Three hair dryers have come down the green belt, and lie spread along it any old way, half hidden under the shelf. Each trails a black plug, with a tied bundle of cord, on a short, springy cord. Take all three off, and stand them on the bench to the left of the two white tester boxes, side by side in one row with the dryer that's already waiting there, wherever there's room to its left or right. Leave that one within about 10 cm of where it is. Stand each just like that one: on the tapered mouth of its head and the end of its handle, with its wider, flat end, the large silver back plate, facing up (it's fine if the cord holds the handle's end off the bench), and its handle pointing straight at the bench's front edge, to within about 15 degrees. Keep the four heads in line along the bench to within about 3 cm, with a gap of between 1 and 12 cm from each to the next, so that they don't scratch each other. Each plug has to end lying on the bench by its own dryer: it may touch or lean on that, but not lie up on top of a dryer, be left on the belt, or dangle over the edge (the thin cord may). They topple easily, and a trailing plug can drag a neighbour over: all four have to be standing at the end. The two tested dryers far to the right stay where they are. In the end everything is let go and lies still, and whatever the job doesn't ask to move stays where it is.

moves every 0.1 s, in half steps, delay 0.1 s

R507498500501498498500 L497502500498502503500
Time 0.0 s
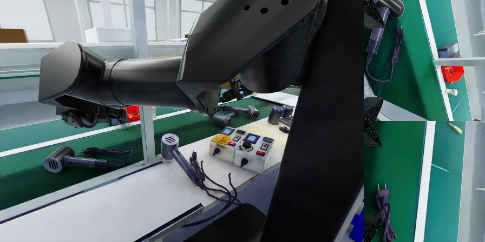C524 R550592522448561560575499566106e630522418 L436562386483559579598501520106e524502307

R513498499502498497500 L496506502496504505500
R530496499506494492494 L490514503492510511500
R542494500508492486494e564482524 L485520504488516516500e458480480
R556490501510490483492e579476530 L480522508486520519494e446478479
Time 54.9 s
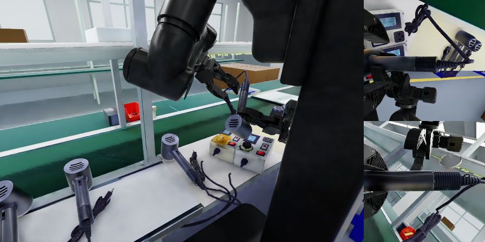C524 R555564420409474531506568573034e645514398 L550548423574567511552454428065e491517344

hold
hold
hold
hold
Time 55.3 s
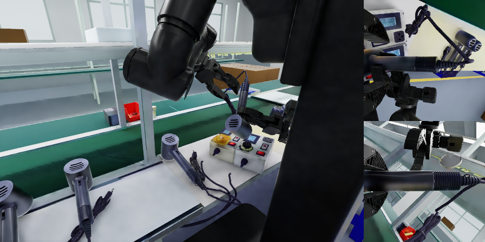C524 R555564420409474531506568573034e645514398 L550548423574567511552454428065e491517344

hold
hold
hold
hold
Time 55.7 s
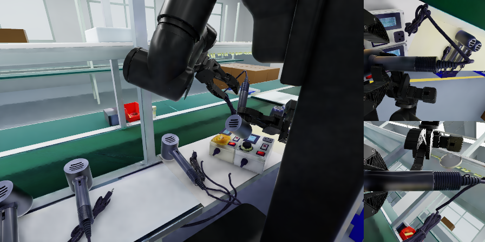C524 R555564420409474531506568573034e645514398 L550548423574567511552454428065e491517344

hold
hold
hold
hold
hold
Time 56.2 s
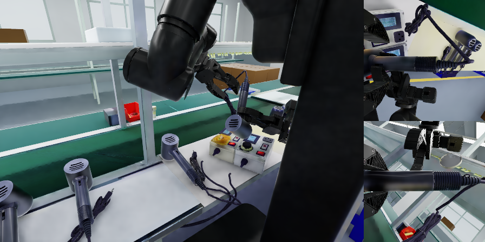C524 R555564420409474531506568573034e645514398 L550548423574567511552454428065e491517344

hold
hold
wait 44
L507504500
L513508502
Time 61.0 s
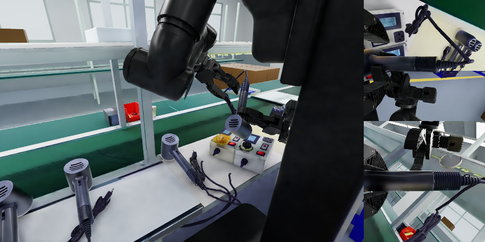C524 R555564420409474531506568573034e645514399 L550548423574567511553454428065e492517344

L526520504
L537528507
L545532503500500500493
L545534503500500500493
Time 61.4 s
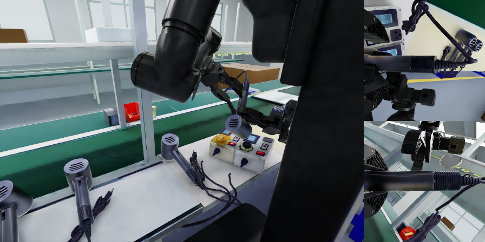C524 R555564420409474531506568573034e645514399 L556553425573567512553455428064e496519345

L538530502498500499490
L530526502498500499494
L518516503500500500492e528506495
L510510500500500500495e524504495
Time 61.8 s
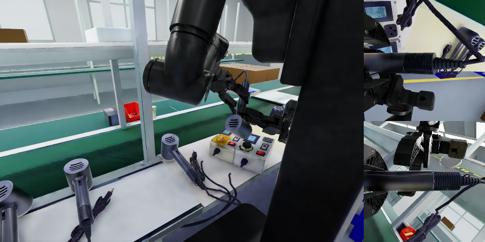C524 R555564420409474531506568573034e645514399 L562558425574567511553454429054e501521344

Re502502511 L506504499500500500460
Re502502511 L500502500500500500460
R498500496 L499500502500500500460
L503498500501502498467
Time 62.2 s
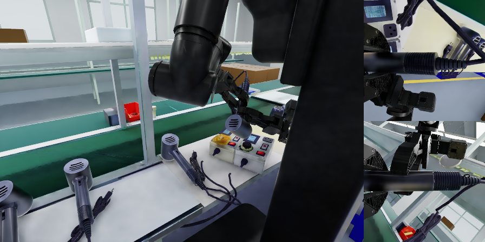C524 R555564420409474531506568573034e645514400 L563559425573567512553454429035e503521344

L503498500501502498467
L503498500500500500467
R500500497500498500525
R498500499500498500525
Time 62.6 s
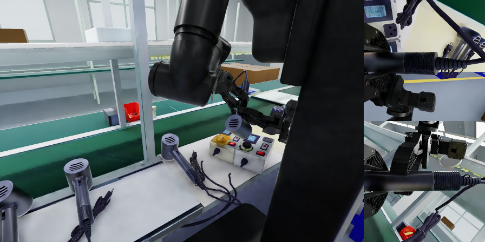C524 R555564420409474531506568573035e645514400 L563559425573567511553454429035e503521344

R500500500500500500523
R502504504498502499510 L500496503
R503504502 L499498502
hold
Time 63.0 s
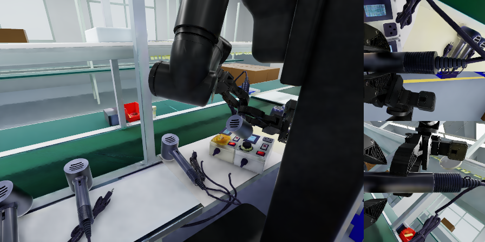C524 R555564419409473531505568574057e645514400 L563559425574567511553454429034e503521344

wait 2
R506502499
R512504497
R524506490 L496500499
R534512490 L494500495502502501490
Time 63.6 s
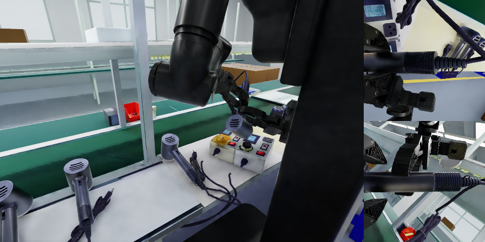C524 R557564419409473531505568573058e645514399 L563559425573567512553454429034e503521343

R545516486 L487502488503506502490
R552516483 L481502482504506501490
R548516485 L471502475503506502490e490488466
R541514488 L468504469505508504490
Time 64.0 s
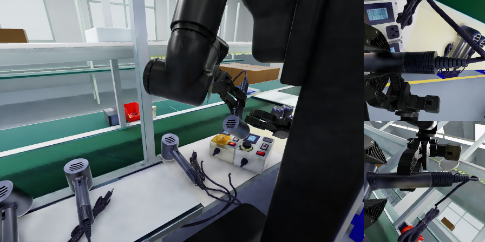C524 R567567415409473531505568573058e645513397 L559559422573567511550457425034e500519339

R527510493 L460504466508510506490
R518508496 L455504460508512506490
R508504499 L447504457508514506490
L444504455510514507490
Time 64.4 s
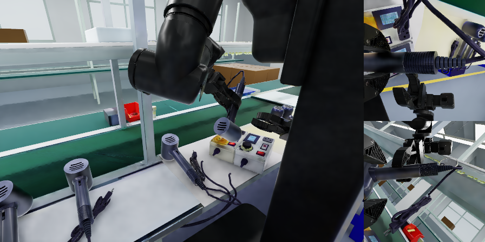C524 R571568414409474531505568573058e645512396 L550559416571570509545465418034e495514330

L439504454511514508490
L441504452510514507490
L437506454509514509490
L438504456510516510490
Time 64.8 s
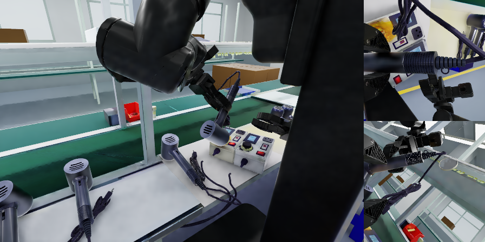C524 R571568414409474531505568573058e645512396 L539559407569572507537474411034e488504320

L437504457510516510490
L436504456510514510490
L434504458510514510490
L436504456510514510490
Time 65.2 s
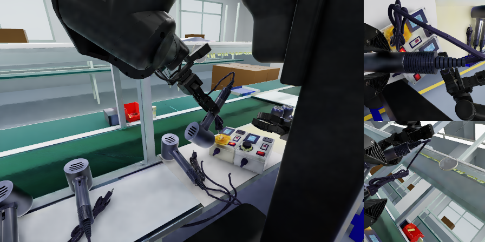C524 R571568414409474531505568573058e645512396 L526559399565576506527485405034e481493312

L433504459509514511490
Re502504511 L432504458509516511490
Re502504511 L432502461511516513490
R497498498 L431502463511514513490
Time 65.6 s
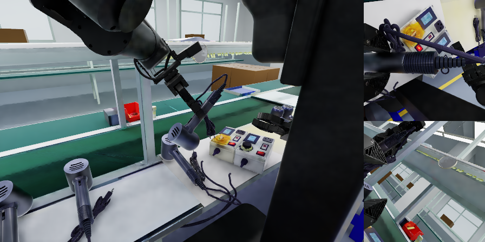C524 R571569414409474532506568573058e645512396 L514558392559580506516495401034e478483307

R500498500 L431502465509514511490
L429502466509514514490
L427500467509514514490
L428500470509514514490
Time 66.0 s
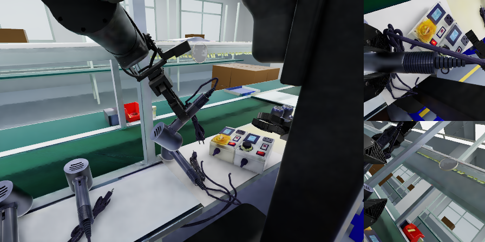C524 R571568414409474531505568573058e645513397 L500558386553585506504504400034e478477303

L425502473511512515490
L426500476511512515490
L425500481508512516490
L424500485510512517490
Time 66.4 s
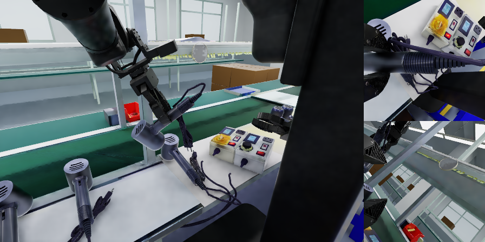C524 R571568414409474531505568573058e645513397 L486557382544589508493512401034e479474301

L425500488510512517490
L424500492510510517490
L421500500510508520490
L420500504509508521490
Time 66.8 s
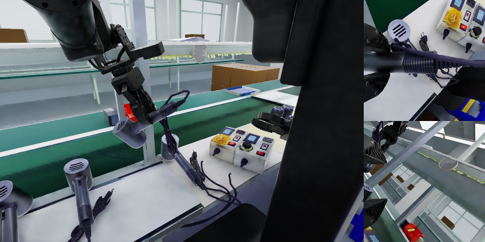C524 R571568414409474531505568573058e645513397 L472558380534593511483518403034e478474302

L423500508509506521490
L423502514509506521490
L424504517509506521490e483496513
L423504518510506524490
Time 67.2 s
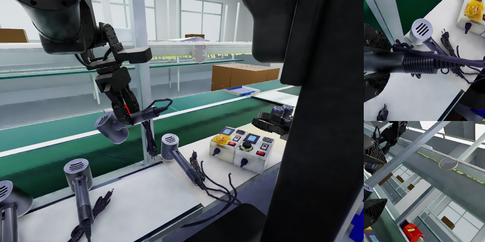C524 R571568414409474531505568573058e645513397 L458558382520597516475521406034e476475303

L426508518509508526490
L430510519509508526490
L442514512507510527490
L450518508507512527490
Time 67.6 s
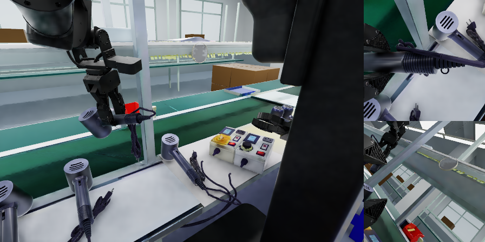C524 R571568414409474531505568573058e645513397 L443561385502598520464520409034e476476305

L469522502506514526490
L478524496503516527490
L499528487502518524490
L510530483501518523490
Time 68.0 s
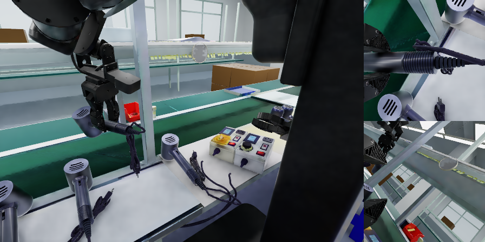C524 R571568414409474531505568573058e645513397 L438566384486596524450514415034e481480303

L528536475497518518490
L535538471496520516490
L548542468492518514490
L551544467492516514490
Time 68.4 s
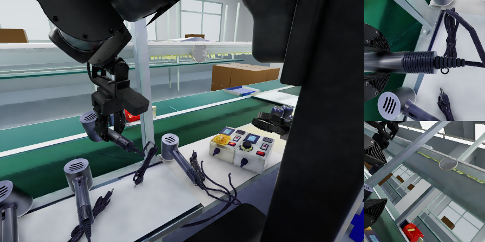C524 R571568414409474531505568573058e645513397 L444574378476594523438503422034e490482299

L551546473492516511490
L551550473491516509490
L548554481491514509490
L547556482491512509490
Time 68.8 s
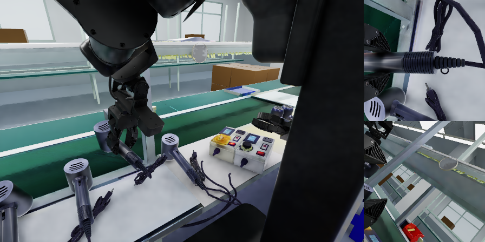C524 R571568414409474531505568573058e645513397 L453583374470593520430493429034e496482296

L543554489494512508490
L533548492494510508490
L522534494495506504490
L514526501498504503490
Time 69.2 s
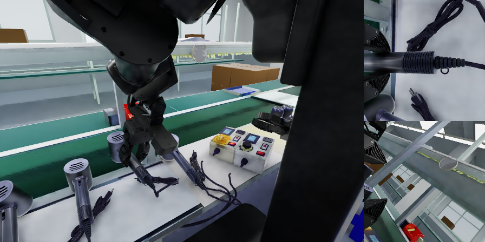C524 R571568414409474531505568573058e645513397 L460592372467593518425486435034e498484296

L507524500496504505490
L510524500496504505490
L504516501
L503512502
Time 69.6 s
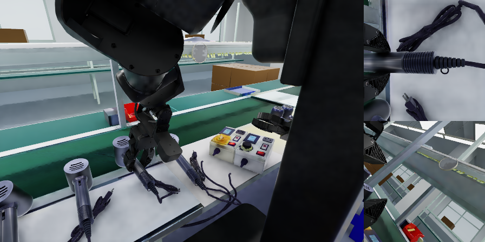C524 R571568414409474531505568573058e645513397 L462596372465592517424483437034e498486298

L502512501499502502490
L502512501
L500510500498502503490
L497508500
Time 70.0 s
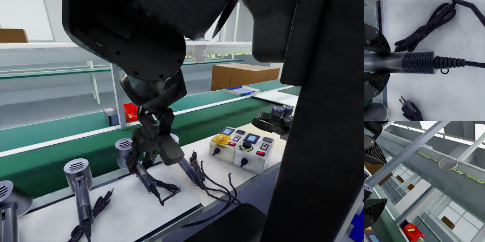C524 R571568414409474531505568573058e645513397 L463598372465592517423482438034e498488298

L499508502
L499510502
L499506502
L496502502
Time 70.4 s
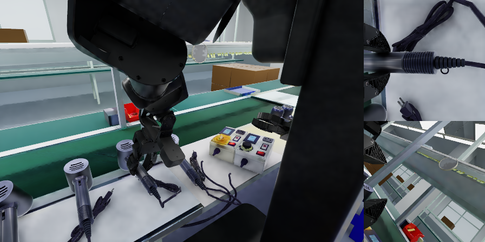C524 R571568414409474531505568573058e645513397 L463600372464592517423481439034e498488299

L494500501
L496500499
L497500500
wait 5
L498502499
L498504499
L500508500
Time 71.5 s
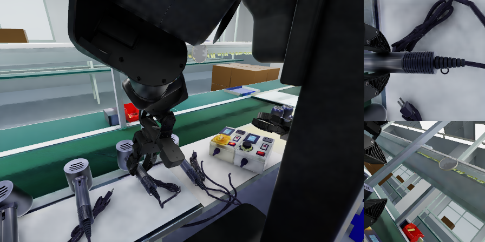C524 R571568414409474531505568573058e645513397 L463600372464592517424481438034e498489299

L500510503
L500510503
L500510503
L500508500
